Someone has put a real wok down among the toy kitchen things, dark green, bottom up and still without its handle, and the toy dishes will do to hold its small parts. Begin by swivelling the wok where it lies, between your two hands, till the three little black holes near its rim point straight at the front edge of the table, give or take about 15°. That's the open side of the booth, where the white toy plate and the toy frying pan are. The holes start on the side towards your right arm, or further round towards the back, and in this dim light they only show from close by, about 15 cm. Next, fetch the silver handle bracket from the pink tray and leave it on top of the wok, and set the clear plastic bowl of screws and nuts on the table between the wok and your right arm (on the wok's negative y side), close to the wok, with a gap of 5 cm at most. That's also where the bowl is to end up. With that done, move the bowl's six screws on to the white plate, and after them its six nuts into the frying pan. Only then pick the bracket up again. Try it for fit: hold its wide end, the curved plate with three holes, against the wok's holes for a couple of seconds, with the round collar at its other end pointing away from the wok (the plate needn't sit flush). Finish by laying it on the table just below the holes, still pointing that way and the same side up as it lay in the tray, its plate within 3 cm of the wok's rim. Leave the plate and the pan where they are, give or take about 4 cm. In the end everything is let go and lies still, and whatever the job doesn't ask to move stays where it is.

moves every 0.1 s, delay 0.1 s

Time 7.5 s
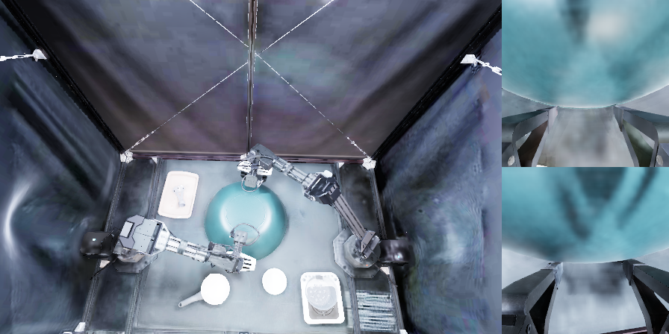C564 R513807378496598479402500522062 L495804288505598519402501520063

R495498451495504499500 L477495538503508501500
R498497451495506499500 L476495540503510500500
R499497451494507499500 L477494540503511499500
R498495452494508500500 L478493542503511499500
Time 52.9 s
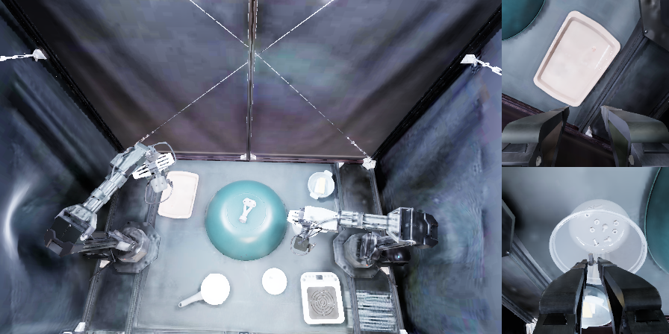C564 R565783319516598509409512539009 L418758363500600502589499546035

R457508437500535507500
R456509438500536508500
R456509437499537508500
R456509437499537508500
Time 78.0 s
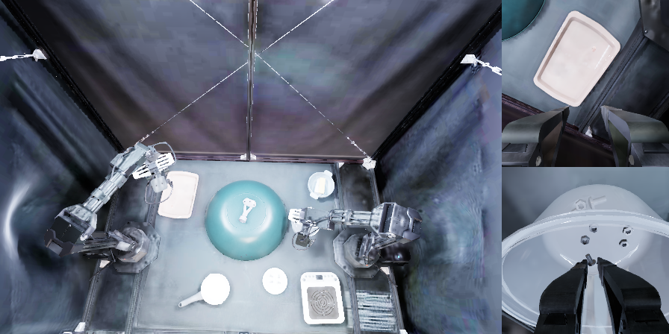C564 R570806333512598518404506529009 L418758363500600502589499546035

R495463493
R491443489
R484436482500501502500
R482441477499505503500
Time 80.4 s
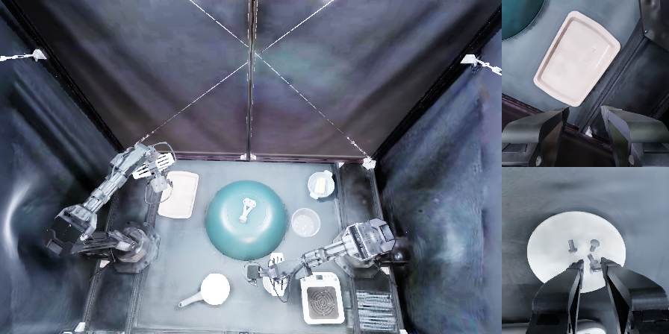C564 R535806274501600501503499600015 L418758363500600502589499546035

R499499497
R499499498
R499499498
R498499498
R498499498
R498498497
R498498497
R499499498
R499499498
R499499497
R498499498
R499499497
R499499498
R498498497
R499499498
R500499497
R499499498
R498499498
R499490497
R499482498
R502465502500500501500
R502449507499501502500
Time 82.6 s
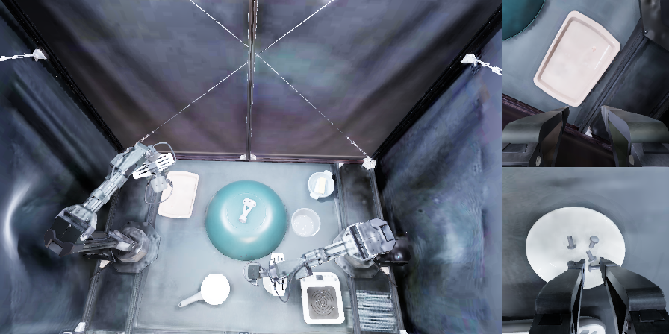C564 R536804274504600501502499600014 L418758363500600502589499546035

R512450526496504503500
R522458546493508504500
R531467562492511503500
R536472566492512503500
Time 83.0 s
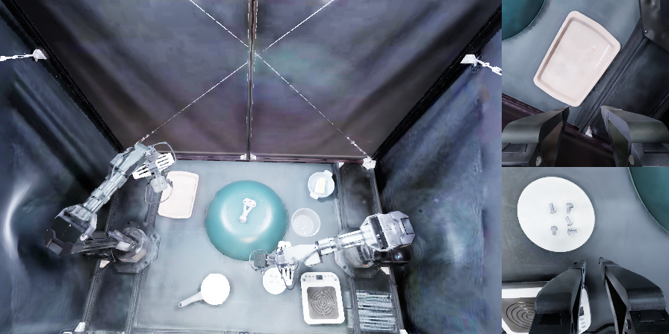C564 R542790284502600496506504600014 L418758363500600502589499546035

R538473564492511503500
R539474563492511502500
R538476562492511502500
R538477561492512502500
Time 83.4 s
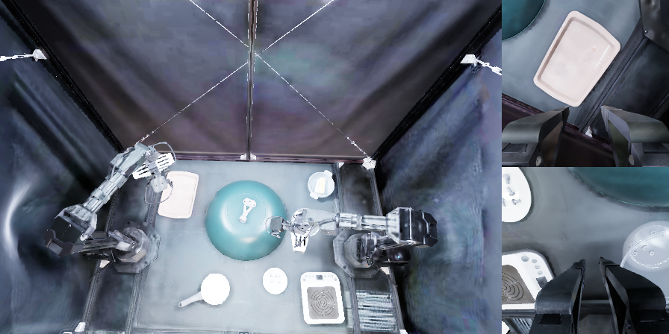C564 R556782307498599486517514597014 L418758363500600502589499546035

R528494545494509502500
R518510529496507501500
R507520511498502501500
R502526503
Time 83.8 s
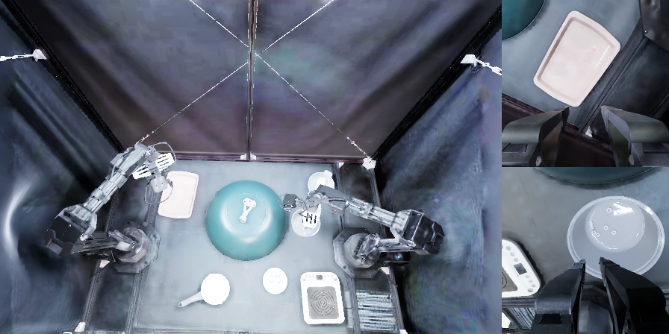C564 R565781322495598480526520594014 L418758363500600502589499546035

R499517501
R499508500
R500503500
hold
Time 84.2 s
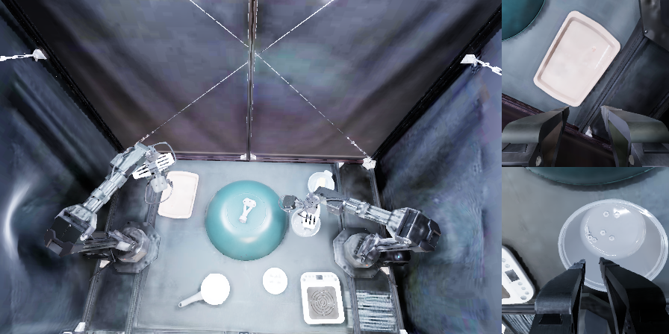C564 R566786322495598480526521594014 L418758363500600502589499546035

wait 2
R500498501501495500500
R500496502503489500500
R500491502507476501500
R498487503510466502500
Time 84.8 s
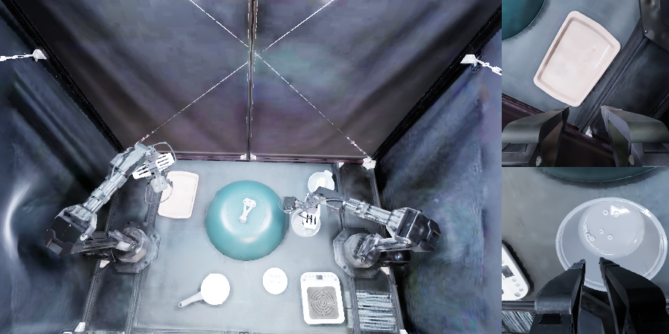C564 R567786322497598481518519596014 L418758363500600502589499546035

R497484503511460503495
R496482503510459504495
R496483503507460506495
R495485503504460508500
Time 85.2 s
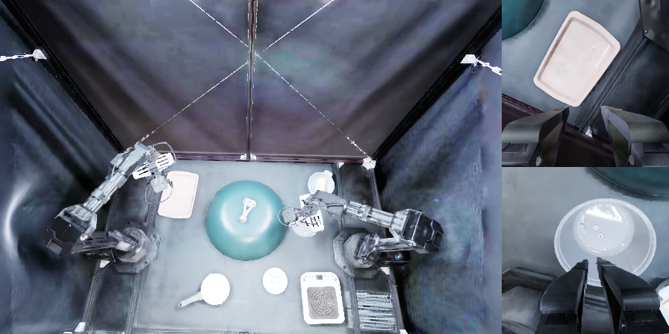C564 R567783323501600490469510595006 L418758363500600502589499546035

R496488503500461510496
R496489502496462511500
R498492503492464511500
R498494503489464512500
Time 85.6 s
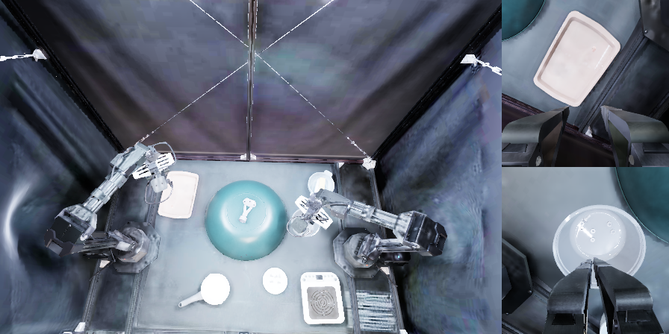C564 R566781323496599487425506566000 L418758363500600502589499546035

R496498501488468511500
R497503499489472509506
R495516494493484505500
R494527491497494502500
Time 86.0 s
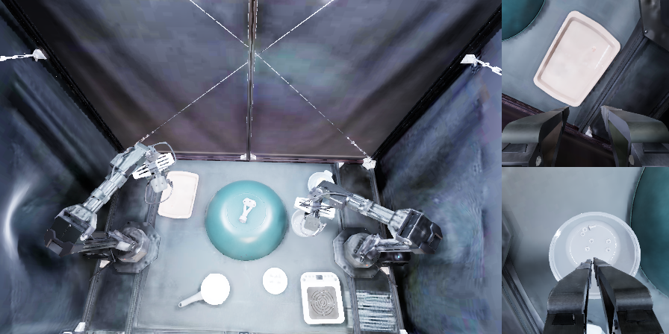C564 R566782323492595471405501530000 L418758363500600502589499546035

R495536488
R496539485
R496539484
R496539484
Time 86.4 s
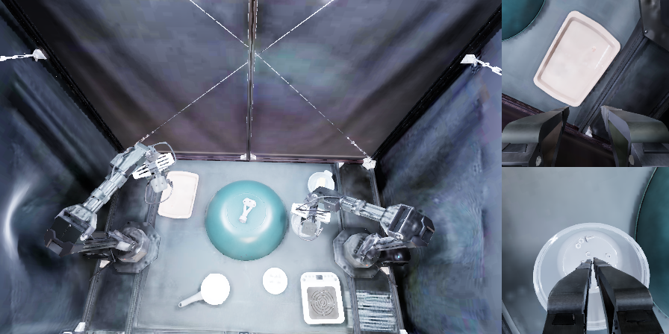C564 R564793321491595470404500528000 L418758363500600502589499546035

R498530487
R499520491
R500512496
R501508498
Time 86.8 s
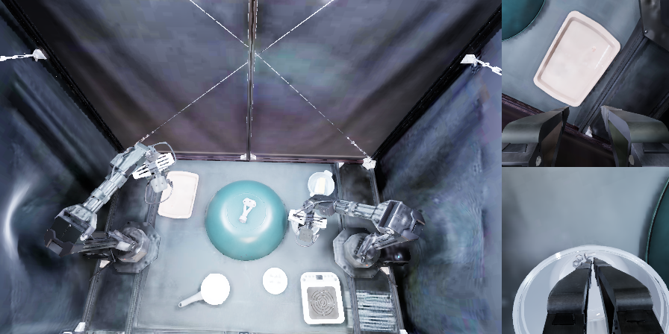C564 R563803318491595470404499528000 L418758363500600502589499546035

R501504500
R503503502
R504503504
R505502505
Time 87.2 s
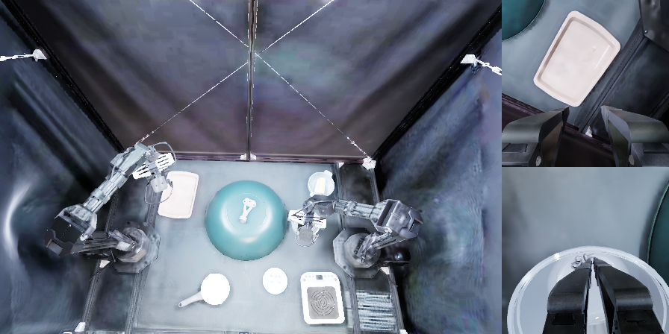C564 R563804318490595470404499527000 L418758363500600502589499546035

R505503507
R506503509
R505503507
R503501503
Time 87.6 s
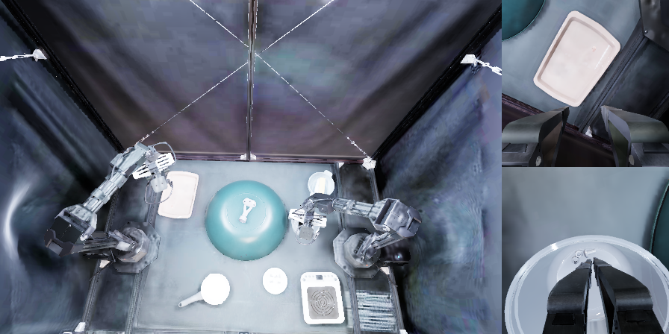C564 R564805320491595469404500527000 L418758363500600502589499546035

hold
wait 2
R501491502
R501482505
R502464512
